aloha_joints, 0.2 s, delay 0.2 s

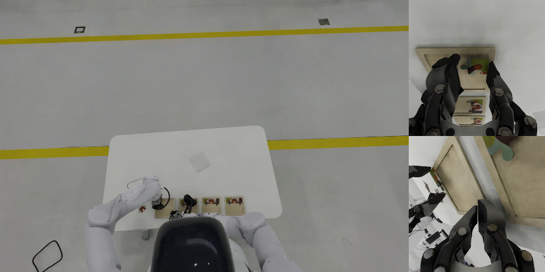R joints -46 -88 -19 -59 71 8 -20, 363 144 12, 42 54 -73, -44 -58 -68, 0. L joints 25 -66 24 -58 -135 38 34, 431 213 26, -1 0 -100, 100 -4 -1, 34. Camera 27 -28 1445, 50 -2 -87, -7 -100 -1
[0.439, -1.155, 0.411, -1.006, -2.359, 0.659, 0.587, 0.30, -0.802, -1.530, -0.326, -1.022, 1.247, 0.140, -0.348, 0.00]

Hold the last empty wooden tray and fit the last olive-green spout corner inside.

[0.449, -1.167, 0.409, -0.983, -2.362, 0.659, 0.587, 0.25, -0.802, -1.530, -0.326, -1.022, 1.247, 0.140, -0.347, 0.00]
